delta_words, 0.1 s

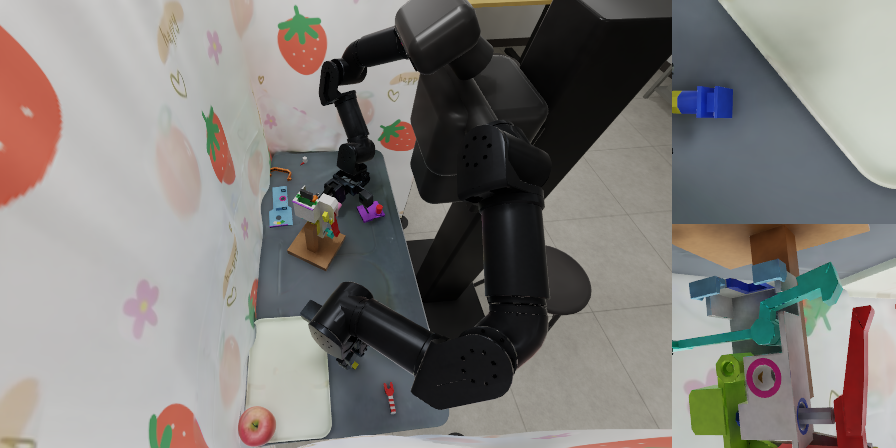R -73 854 643, -71 6 -70, -13 -99 4, 14. L 43 888 182, 10 99 -8, 58 0 81, 39. Camera 956, 0 83 56, 100 0 0

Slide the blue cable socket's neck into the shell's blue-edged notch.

R right 0 tipaway 0 close 1 L down 8 near 3 tipright 1 close 1
